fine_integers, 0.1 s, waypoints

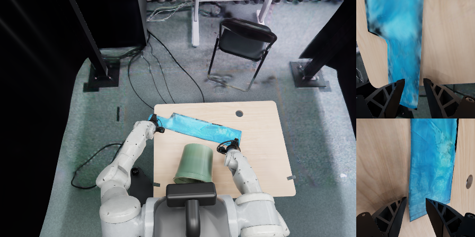R 370 -303 26, 53 -18 -83, 79 -25 56, 29. L 526 160 27, 44 -14 -89, -84 28 -46, 28. Camera 21 32 1316, 39 -1 -92, -3 -100 0
36984,-30257,2573,21170,15406,4580,2864,52605,15951,2651,-16407,22766,-5546,2842

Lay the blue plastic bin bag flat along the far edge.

37322,-30270,2042,21183,15425,4621,2974,52895,15798,2212,-16344,22702,-5731,2920
